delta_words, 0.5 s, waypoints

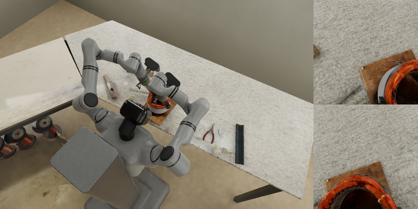R 49 1031 605, 13 97 20, 62 7 -78, 26. L -30 1026 689, 24 97 11, 61 -6 -79, 26. Camera 1125, 0 86 51, 100 0 0

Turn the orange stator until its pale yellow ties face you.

R left 19 up 1 near 10 tipnear 1 cw 17 tipleft 1 close 26 L right 17 up 1 away 12 cw 17 tipright 2 close 26
